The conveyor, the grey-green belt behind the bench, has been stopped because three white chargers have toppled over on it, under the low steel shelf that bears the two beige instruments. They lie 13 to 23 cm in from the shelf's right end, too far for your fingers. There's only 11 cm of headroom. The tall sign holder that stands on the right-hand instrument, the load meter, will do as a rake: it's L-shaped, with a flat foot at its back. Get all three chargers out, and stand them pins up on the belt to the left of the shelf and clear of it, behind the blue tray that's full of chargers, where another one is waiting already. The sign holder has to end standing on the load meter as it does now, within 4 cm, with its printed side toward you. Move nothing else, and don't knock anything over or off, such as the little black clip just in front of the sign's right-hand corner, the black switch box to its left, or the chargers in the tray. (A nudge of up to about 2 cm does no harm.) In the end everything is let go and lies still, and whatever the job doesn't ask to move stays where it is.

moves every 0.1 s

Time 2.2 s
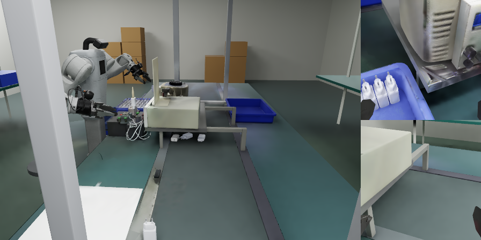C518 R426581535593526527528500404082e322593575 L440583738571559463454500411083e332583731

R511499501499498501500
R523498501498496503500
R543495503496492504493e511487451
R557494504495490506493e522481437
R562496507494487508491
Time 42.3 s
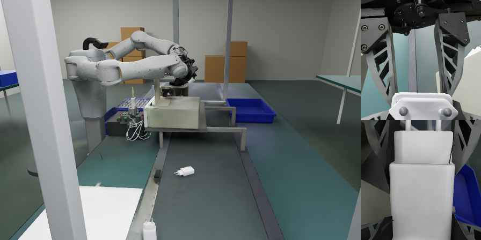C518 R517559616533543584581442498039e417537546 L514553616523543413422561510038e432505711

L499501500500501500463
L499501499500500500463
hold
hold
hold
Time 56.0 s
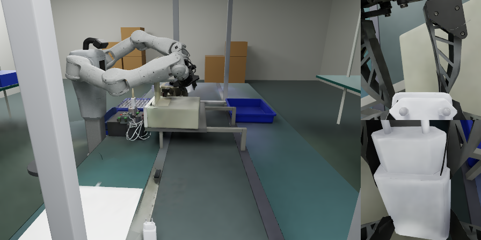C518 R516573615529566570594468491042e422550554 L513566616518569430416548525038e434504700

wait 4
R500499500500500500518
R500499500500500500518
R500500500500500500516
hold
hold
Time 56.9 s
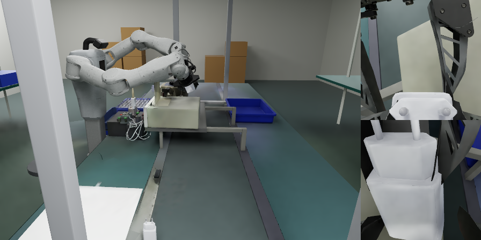C518 R517573615529566570594467491059e422549554 L513567616518569430416548526038e434504700

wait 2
R496493492
R493485483
R492477469 L501492511
R491475461 L502483522
R494481455 L505476541500496500490
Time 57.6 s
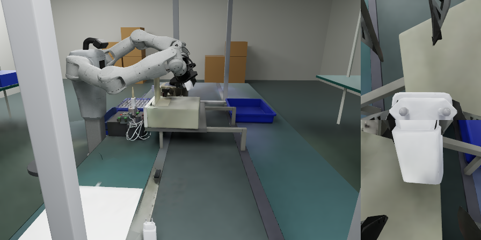C518 R512566603528566570594468492059e419546549 L513563622518569430416547525038e432502704

R497488454 L506474554500493500490
R498494464e493487490 L505482567501486500490
R499495475e494487492 L504490572501481500490
R500499487 L502492574500480502490e469494551
R500499495 L502491574500479503490e470501548
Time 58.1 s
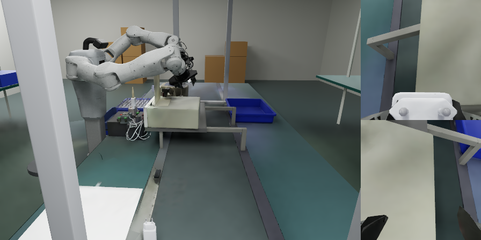C518 R512563590529566570594468491059e416541546 L515557656535571439410544501038e420497724

L502491572497479503490
L502491571497479503490
Re497492496 L502493570497479504490
Re496491496 L502492564496481503490
R501501496 L502493562496481504490e479513526
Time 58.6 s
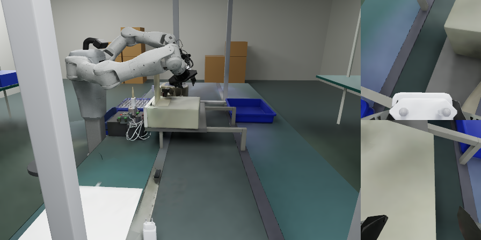C518 R512563589529566569594468491059e416539545 L516555691550572451414537466038e407499740

L502494560496482504490e482514523
L502495564495481504490
L502498571495478506490
Re497491496 L501509571494477506490
Re496491496 L500518568494477506490
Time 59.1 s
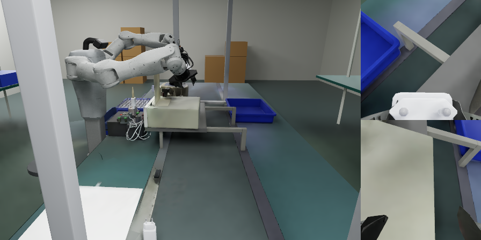C518 R512563590529566570594468491059e416538545 L517556725558574466430524433038e400506749

R500502497 L497539557494477508490
L496552546494477508490e495528515
L492568528494478509490e497532515
L491573514493478509490
L490576503494478510490
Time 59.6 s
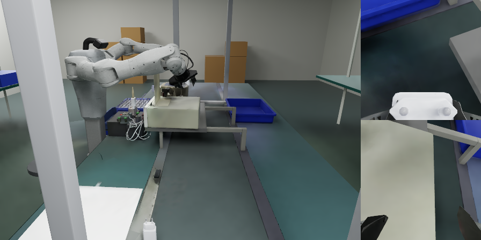C518 R512563589529566569594468491059e415537544 L516584742559579483463508408038e399517755

Re497492497 L490576500495478510490
Re497491497 L489569497497482510490
L490561498498485510490
L494542497499490507490
L495529499500493505490
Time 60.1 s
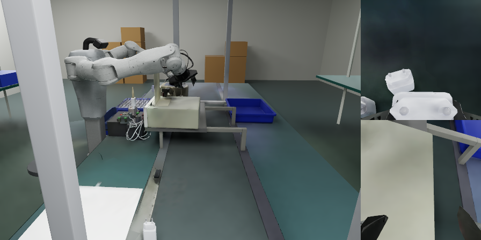C518 R512563589529566569594468491059e415535544 L512612742551586495490500400038e406522752

L498513499500497503490
L499504499
hold
hold
hold
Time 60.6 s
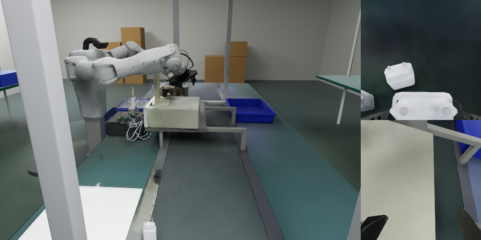C518 R512563589529566569594468491059e415535544 L512614742550587496492500400038e408523751

L501511499
L501522499
L500540500
L500552501
L498555501
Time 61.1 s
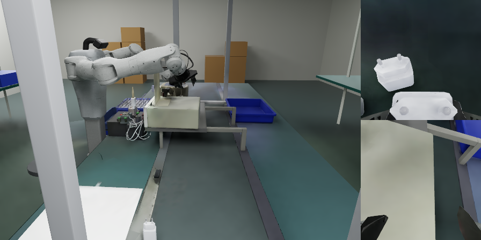C518 R512563589529566569594468491059e415535544 L514629742551586496492500400038e414528748

L497550501
L497536500
L497525500
L499515500e512500489
L499511499e512497488
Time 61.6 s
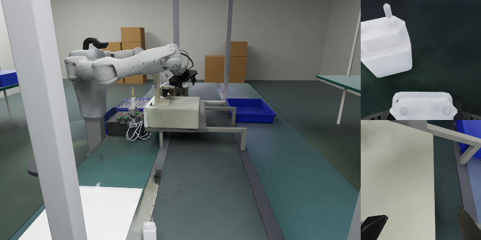C518 R512563589529566569594468491059e415535544 L513643742550587495492499400038e420533743

L500505501
L499503501
L498503502
L497503502
L497503501
L497503501
L497503502
L497503502
L497502502501500500515
L497500502501500500515
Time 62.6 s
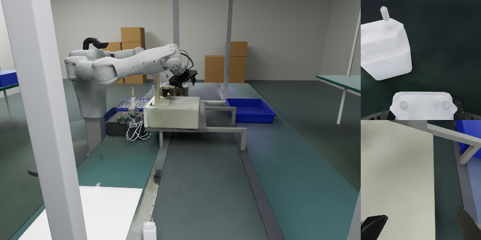C518 R512563589529566569594468491059e415535544 L514643742550586496492500400045e421532742

L497487502500500501513
L498472502e493478504
L500454502e485470509
L499442502
L498435508500497498500
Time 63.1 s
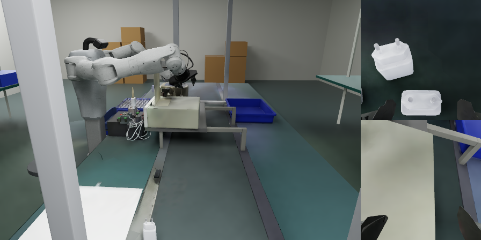C518 R512563589529566569594468491059e415535544 L511626743548588496492500400052e414522746

L494435514500495498500
L488438524500492499510
L484440533500490499510
L484446533499490499512e461500519
L486451529498490499507e468502515
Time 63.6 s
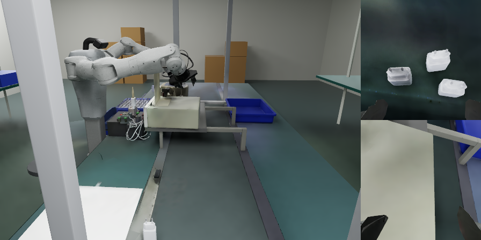C518 R512563589529566569594468491059e415535544 L503598757546589504507501400066e397515755

L491464520499493499506
L495475513499495499500
L497489506
L499497503
hold
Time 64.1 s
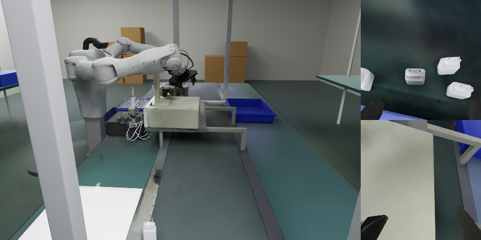C518 R512563589529566569594468491059e415535544 L501590761547588506513500401070e392515757

hold
hold
hold
hold
hold
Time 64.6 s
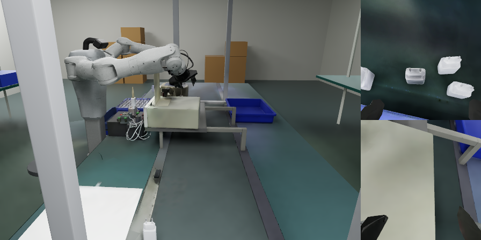C518 R512563589529566569594468491059e415535544 L500590762546588506513500401070e392515757

hold
hold
hold
hold
hold
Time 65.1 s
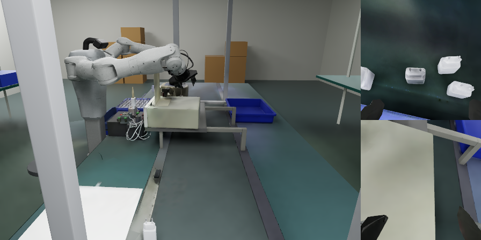C518 R512563589529566569594468491059e415535544 L500590762546588506513500401070e392515757

done
